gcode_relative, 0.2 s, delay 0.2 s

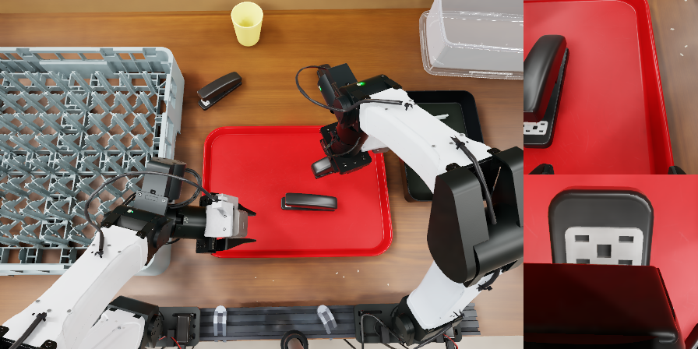R 319 -135 64, -6 -1 -100, -94 -32 6, 29. L 176 53 119, -1 -88 -48, -100 3 -3, 47. Camera 64 30 785, 31 0 -95, -2 -100 0

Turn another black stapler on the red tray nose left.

T1 G91 G1 X-5.9 Y-1.9 Z16.7 A-0.1 B-0.2 C8.0 S0.0
T2 G91 G1 X-1.9 Y0.6 Z-0.4 A0.0 B0.0 C0.0 S48.4
